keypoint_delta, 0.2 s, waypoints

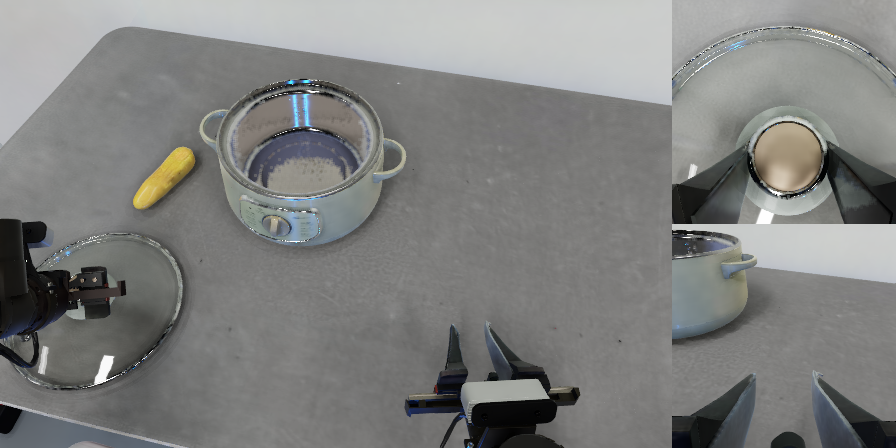R 151 496 182, -4 25 97, 100 0 4, 33. L -332 547 263, -5 84 54, 99 0 10, 46. Camera 604, 0 83 56, 100 0 0

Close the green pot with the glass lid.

R500500500495500500504500500 L501448505455494503546494513
